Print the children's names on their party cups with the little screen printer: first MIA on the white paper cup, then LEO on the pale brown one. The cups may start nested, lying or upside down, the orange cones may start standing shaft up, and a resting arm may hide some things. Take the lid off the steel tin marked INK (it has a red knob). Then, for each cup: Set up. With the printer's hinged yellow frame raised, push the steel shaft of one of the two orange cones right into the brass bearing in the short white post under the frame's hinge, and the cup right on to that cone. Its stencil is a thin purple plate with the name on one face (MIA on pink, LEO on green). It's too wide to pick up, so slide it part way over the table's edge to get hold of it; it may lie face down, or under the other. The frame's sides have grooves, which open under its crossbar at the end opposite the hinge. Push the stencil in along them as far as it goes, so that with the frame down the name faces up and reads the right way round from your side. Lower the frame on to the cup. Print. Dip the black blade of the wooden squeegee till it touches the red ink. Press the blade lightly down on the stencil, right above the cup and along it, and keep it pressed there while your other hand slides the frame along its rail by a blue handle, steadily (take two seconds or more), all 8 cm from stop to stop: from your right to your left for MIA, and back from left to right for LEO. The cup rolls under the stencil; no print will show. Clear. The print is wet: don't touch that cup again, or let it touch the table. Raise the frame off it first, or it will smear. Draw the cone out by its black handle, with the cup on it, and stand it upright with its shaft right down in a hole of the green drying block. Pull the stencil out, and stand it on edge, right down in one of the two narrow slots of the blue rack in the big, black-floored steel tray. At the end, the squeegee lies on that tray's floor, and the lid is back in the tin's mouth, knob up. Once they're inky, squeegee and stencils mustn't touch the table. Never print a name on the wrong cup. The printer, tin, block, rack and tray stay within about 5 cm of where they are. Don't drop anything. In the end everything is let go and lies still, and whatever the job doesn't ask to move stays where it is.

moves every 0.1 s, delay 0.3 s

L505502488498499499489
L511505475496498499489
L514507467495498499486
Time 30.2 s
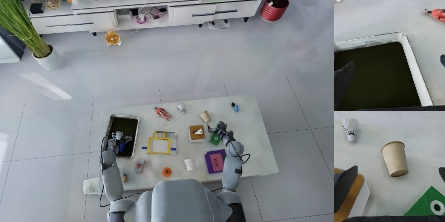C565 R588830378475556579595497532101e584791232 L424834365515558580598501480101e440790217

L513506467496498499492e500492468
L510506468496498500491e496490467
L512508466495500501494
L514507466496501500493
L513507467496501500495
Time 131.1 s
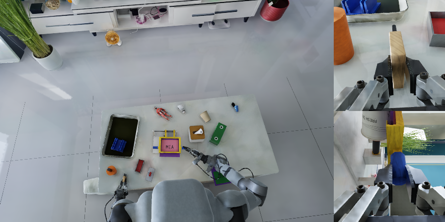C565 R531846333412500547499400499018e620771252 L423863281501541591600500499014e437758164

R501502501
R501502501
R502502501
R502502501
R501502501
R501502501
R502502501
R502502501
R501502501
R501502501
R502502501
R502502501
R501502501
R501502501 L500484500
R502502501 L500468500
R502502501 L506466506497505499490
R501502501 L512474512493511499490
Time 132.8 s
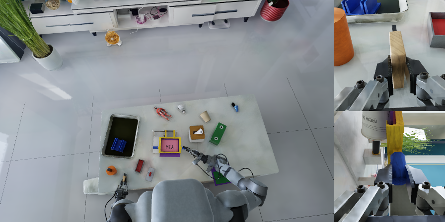C565 R531846333412500547499400499018e620771252 L423862282501541591600500499014e435756164

R501502501 L516480519491515500490
R502502501 L518486520490516500490
R502502501 L519488522490517500490
R501502501 L519489522490517501490
R501502501 L519488524491517502490e466499522
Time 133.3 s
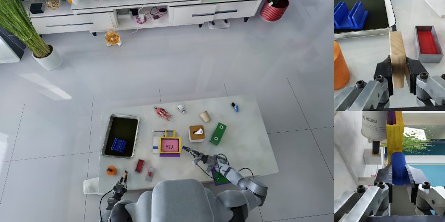C565 R531846333412500547499400499018e620771252 L428852286514552584599499484014e426747162

R502502501 L520488523491517502490
R502502501 L519489523491517502490
R501502501 L520490523491517502490
R501502501 L521491522491517503490
R502502501 L522491522491518503490
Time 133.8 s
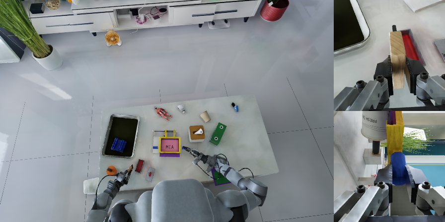C565 R531846333412500547499400499018e620771252 L437848295535568565590496457014e408745173

R502502501 L522491522491518503490
R501502501 L520493521492518503490
R501502501 L520495520492518504490
R502502501 L519497519492518504490
R502502501 L520496519494518504490
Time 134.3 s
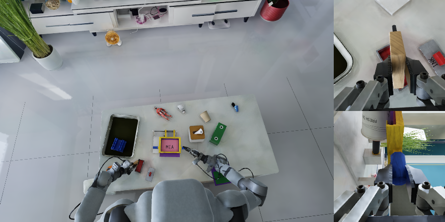C565 R531846333412500547499400499018e620771252 L448844305547580537571489431014e392748198

R501502501 L518498517494518505490
R501502501 L519499515495518505490
R502502501 L519499516496518505490
R502502501 L519501512496519505490
R501502501 L518502511497519505490
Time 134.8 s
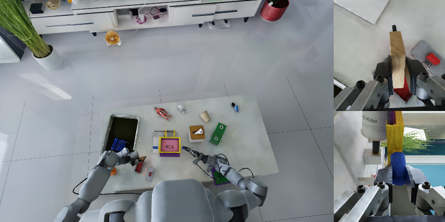C565 R531846333412500547499400499018e620771252 L456844311548587513550485415014e387754222

R501502501 L517503508498519506490
R502502501 L515503506499519506490
R502502501 L514503504499519506490e506496541
R501502501 L513504503500519507490e506493540
R501502501 L510504502501519508490
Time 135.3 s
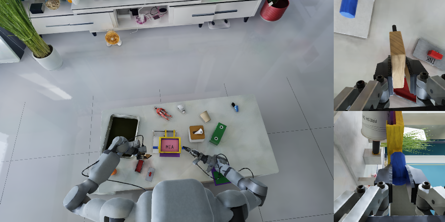C565 R531846333412500547499400499018e620771252 L464845315539592494521484403014e391758244

R502502501 L511504499502519508490
R502502501 L509505498502518508490
R501502501 L509504496502518508490e506490529
R501502501 L508504496503518508490e504486529
R502502501 L505504496504519509490
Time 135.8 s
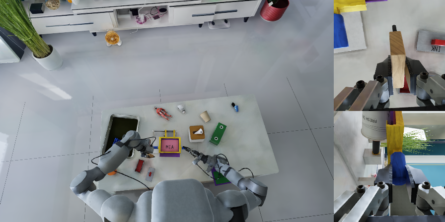C565 R531846333412500547499400499018e620771252 L468847316522596485491487401014e395757261

R502502501 L505505494504519509490
R501502501 L505504492504518508490
R501502501 L503504492505518508490e505488521
R502502501 L502504491505518509490e505485523
R502502501 L500503492506518510490
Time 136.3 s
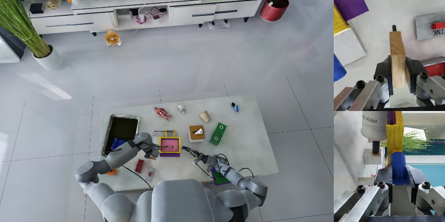C565 R531846333412500547499400499018e620771252 L470849315501599489460491409014e399753274

R501502501 L500504491505517509490
R501502501 L498504489505517508490
R501502501 L497503489506518508490e505489516
R502502501 L496503488506518508490e505487517
R502502501 L495502490506518508490
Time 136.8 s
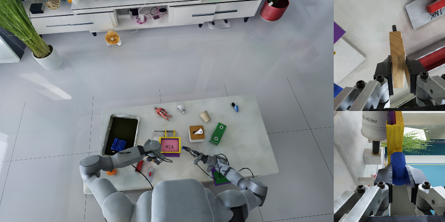C565 R531846333412500547499400499018e620771252 L469851312484599503436492424014e402749282

R501502501 L493503489506518507490
R501502501 L493502488506518506490
R502502501 L490502488505519506490
R502502501 L488502488505519505490
R501502501 L486501489505519504490
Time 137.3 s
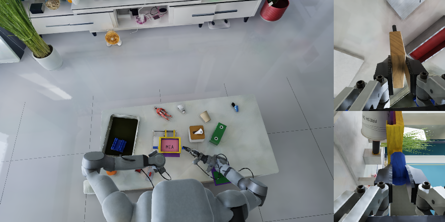C565 R531846333412500547499400499018e620771252 L467852309476595520418492443014e404745286

R501502501 L485501488504519503490
R502502501 L483500490504519501490
R502502501 L482499490503519500490
R501502501 L480498490501519500490
R501502501 L480498492500519499490
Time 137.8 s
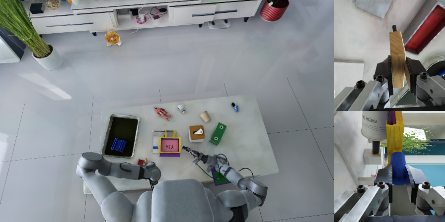C565 R531846333412500547499400499018e620771252 L461852306481590538404491473014e399741284

R502502501 L480497495499517497490
R502502501 L481497496498514497490
R501502501 L484497498499511498490
R501502501 L490499499500506499490
R502502501 L492499499499504499490
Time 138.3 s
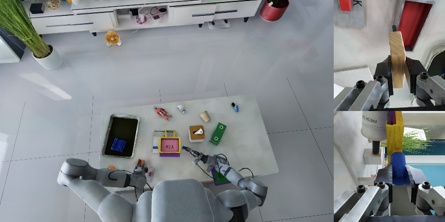C565 R531846333412500547499400499018e620771252 L454851304499590543400496506014e386728274

R502502501 L493499499498506499490
R501502501 L489498501498507499490
R501502501 L489499501499507498490
R502502501 L488499501499506498490
R502502501 L491500499499503500490
